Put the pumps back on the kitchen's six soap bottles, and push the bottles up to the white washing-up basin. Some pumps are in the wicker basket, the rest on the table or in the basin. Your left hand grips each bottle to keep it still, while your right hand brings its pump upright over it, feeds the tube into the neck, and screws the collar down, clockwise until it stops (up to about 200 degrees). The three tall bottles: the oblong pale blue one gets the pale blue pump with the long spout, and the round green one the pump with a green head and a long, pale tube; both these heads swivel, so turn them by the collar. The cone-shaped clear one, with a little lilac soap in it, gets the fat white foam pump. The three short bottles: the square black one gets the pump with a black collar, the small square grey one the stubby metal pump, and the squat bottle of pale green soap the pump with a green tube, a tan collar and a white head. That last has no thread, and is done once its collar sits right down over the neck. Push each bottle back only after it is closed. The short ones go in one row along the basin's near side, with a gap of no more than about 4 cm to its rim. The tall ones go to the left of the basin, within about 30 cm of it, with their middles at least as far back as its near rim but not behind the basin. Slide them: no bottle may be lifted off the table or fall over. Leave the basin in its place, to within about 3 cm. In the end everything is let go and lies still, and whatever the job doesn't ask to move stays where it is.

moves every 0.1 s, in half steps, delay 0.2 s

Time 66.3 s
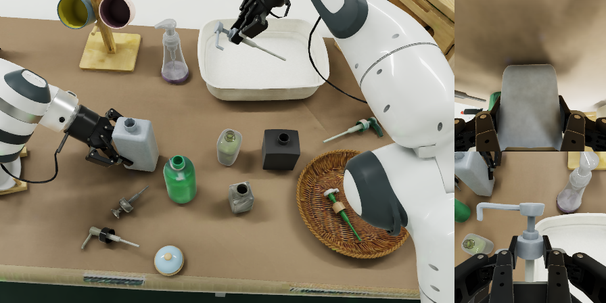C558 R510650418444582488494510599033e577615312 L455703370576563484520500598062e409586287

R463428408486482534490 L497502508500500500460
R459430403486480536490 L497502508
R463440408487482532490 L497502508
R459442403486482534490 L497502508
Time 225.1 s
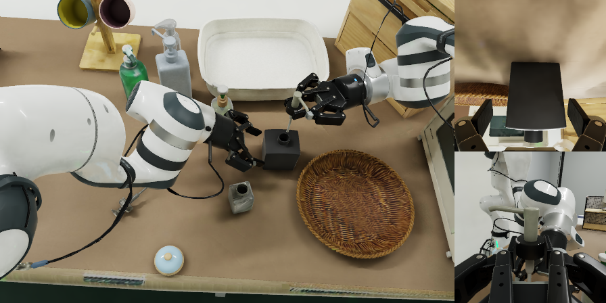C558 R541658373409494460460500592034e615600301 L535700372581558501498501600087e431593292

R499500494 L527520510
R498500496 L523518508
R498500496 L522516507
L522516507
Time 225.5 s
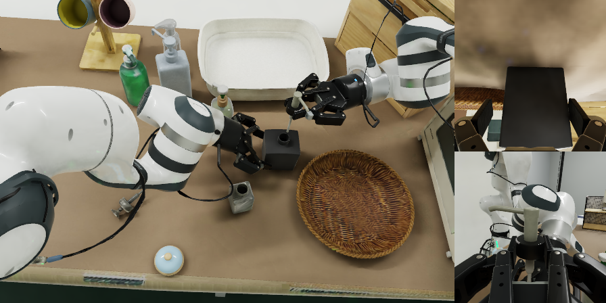C558 R541658373409494460460500592034e615600301 L539703373581558501498501600087e434596295

L517512506
L513508506
L508506505
L507504504
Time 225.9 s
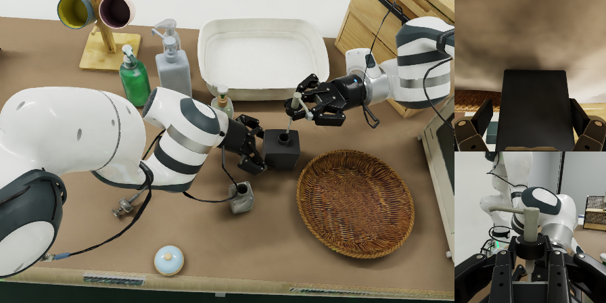C558 R541658373409494460460500591034e615600301 L541704373581558501498501600087e436597296

L505502503
L502502501500500500460
L496500502500500500460
L494500501500500500460
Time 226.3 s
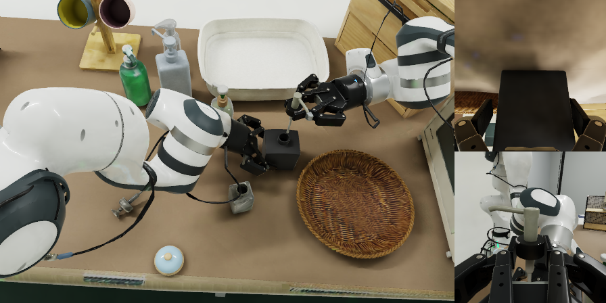C558 R541658373409494460460500591034e615600301 L542705373581559503497500600087e436598296

L494498501498500499460
L494498501500500500460
L494500501500500500460
L494500501
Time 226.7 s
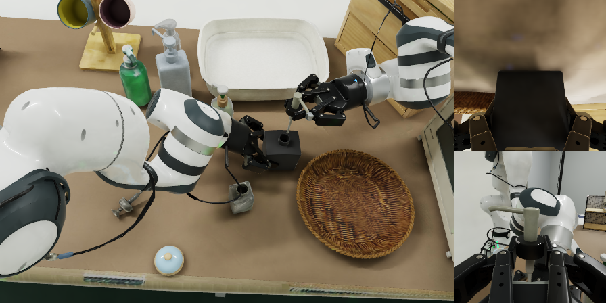C558 R541658373409494460460500591034e615600301 L542705374581559503497500600071e436598297

L494500501
L494500501
L496500500
L497500498
L497500498
L498500496
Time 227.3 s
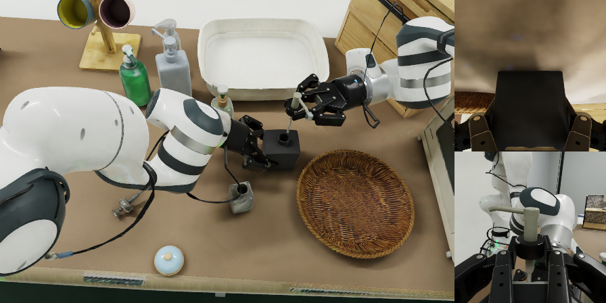C558 R541658373409494460460500592034e615600301 L542705374581559503496500600071e436598297

L498500496
L498500496
L498500496
L498500496
L498500496
L498500496
L498500496
L498500496
L498500496
L498500496
L498500496
L498500496
L498500496
L498500496
hold
R500504500 L499502497
R498508499
R496512500501500498490
R494518498
R495524497
R495528497
R496536495
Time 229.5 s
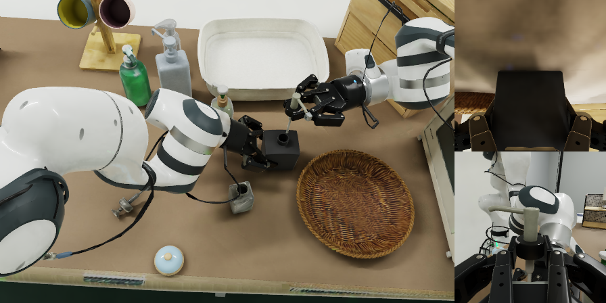C558 R540660373408495461461501592034e615600301 L542705374581559503496500600071e436598297

R498542496
R500546496
R502550494506496499490
R503556492507496500490
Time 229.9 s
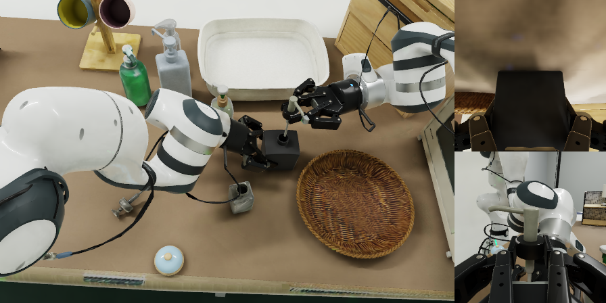C558 R540663373408494462461503592034e615601302 L542705374581559503496500600071e436598297

R503562492508494498490
R504566490508494498490
R505564492507494500490
R507558493507494500490
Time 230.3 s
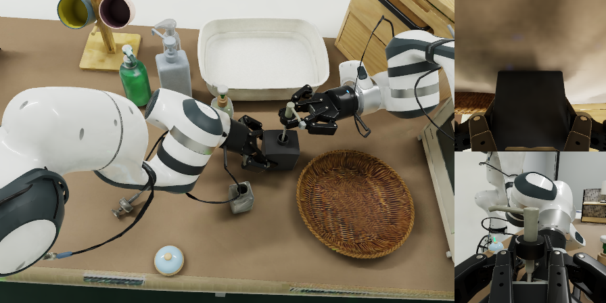C558 R539669373408494462462503592034e616603304 L542705374581559503496500600071e436598297

R506552494507494500490
R508544495508494498490
R508540495508494498490
R508536495509494496490
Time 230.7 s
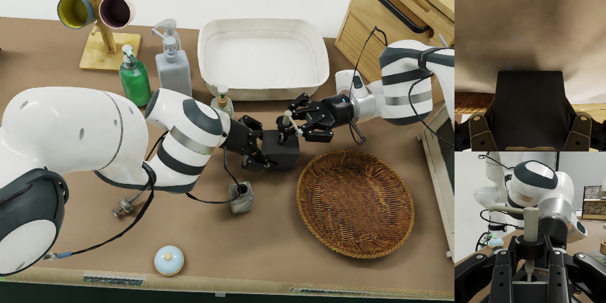C558 R539675373408493462462504592034e616606307 L542705374581559503497500600071e436598297

R508536495509494496490
R508538495509494496490
R508534495508494498490
R509528496508494498490
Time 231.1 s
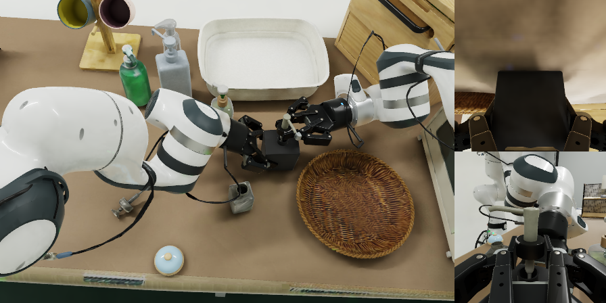C558 R539678373407494463462504593034e617607308 L542705374581559503497500600071e436598297

R509522496508494498490
R509520496510492499490
R508518498510492499490
R507518497508492498490
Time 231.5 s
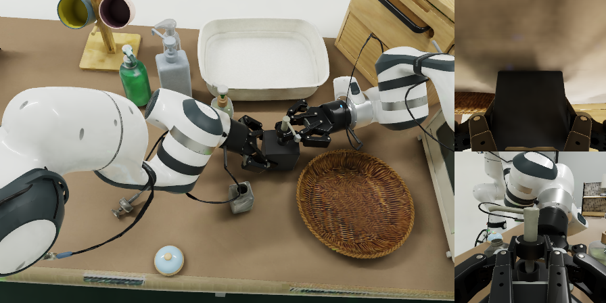C558 R539679373407493463463504593034e617608308 L542705374581559503497500600071e436598297

R506514499507494500490
R504508498504496500490
R504502498
R504496498
